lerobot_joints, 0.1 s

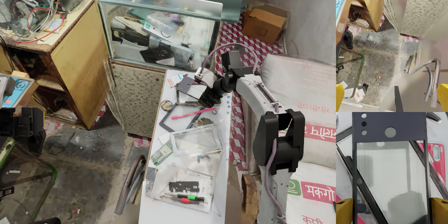R joints 9 136 112 -45 -21 -49, 525 -168 58, 28 41 -87, 88 -48 5, 75. L joints 13 76 99 -85 6 11, 269 352 332, 49 1 -87, 1 -100 0, 94. Camera 42 -14 839, 45 0 -89, 2 -100 2
{"right_j1.pos": 8.8, "right_j2.pos": 136.2, "right_j3.pos": 111.7, "right_j4.pos": -44.8, "right_j5.pos": -20.7, "right_j6.pos": -49.4, "right_grip.pos": 79, "left_j1.pos": 12.6, "left_j2.pos": 75.6, "left_j3.pos": 98.8, "left_j4.pos": -84.6, "left_j5.pos": 6.1, "left_j6.pos": 10.5, "left_grip.pos": 100}

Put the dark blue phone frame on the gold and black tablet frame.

{"right_j1.pos": 8.7, "right_j2.pos": 137.0, "right_j3.pos": 111.6, "right_j4.pos": -43.9, "right_j5.pos": -20.5, "right_j6.pos": -48.2, "right_grip.pos": 75, "left_j1.pos": 12.6, "left_j2.pos": 75.6, "left_j3.pos": 98.8, "left_j4.pos": -84.6, "left_j5.pos": 6.1, "left_j6.pos": 10.5, "left_grip.pos": 100}
